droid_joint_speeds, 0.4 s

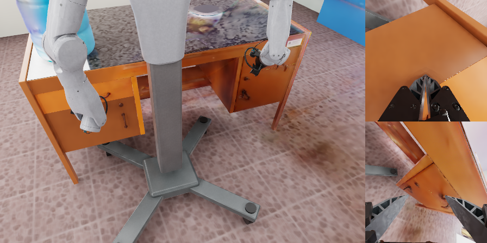R joints -60 -19 -49 -80 45 -30 -61, 125 -512 -81, 71 -22 -67, 40 -66 64, 82. L joints 103 -63 -30 -35 155 41 -43, 171 357 -206, 84 20 -51, 7 89 46, 0. Camera -839 177 596, 69 -21 -69, -29 -96 0

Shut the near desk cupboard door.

[0.00, 0.00, 0.00, 0.00, 0.00, 0.00, 0.00, 0.00, 0.22, 0.15, 0.03, -0.28, 0.12, 0.03, -0.23, 0.68]
